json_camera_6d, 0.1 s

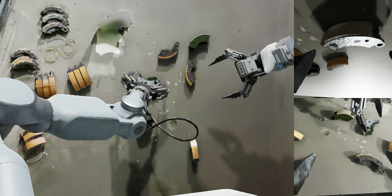R 201 -47 1235, -77 33 54, -37 -93 4, 101. L 6 -65 1332, 20 -41 89, -94 -33 6, 101. Camera 1331, 0 -17 -99
{"right": {"position": [0.201, -0.047, 1.235], "rotation": [-0.513, 0.170, -0.841, -0.371, -0.928, 0.039], "gripper": 0.101}, "left": {"position": [0.006, -0.065, 1.332], "rotation": [-0.266, 0.851, 0.453, -0.944, -0.325, 0.058], "gripper": 0.101}}

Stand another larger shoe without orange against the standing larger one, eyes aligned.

{"right": {"position": [0.201, -0.047, 1.235], "rotation": [-0.513, 0.169, -0.841, -0.370, -0.928, 0.039], "gripper": 0.101}, "left": {"position": [0.005, -0.064, 1.338], "rotation": [-0.269, 0.850, 0.453, -0.943, -0.328, 0.057], "gripper": 0.101}}
